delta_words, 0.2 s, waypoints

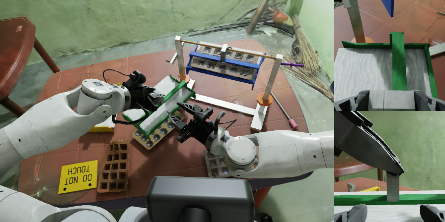R -62 638 428, -71 4 71, 71 1 71, 45. L -119 610 485, 55 64 54, 70 1 -72, 33. Camera 851, -12 82 56, 99 14 0

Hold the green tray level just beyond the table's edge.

R left 9 down 1 away 11 tipaway 0 close 1 L right 0 tipaway 0 close 33
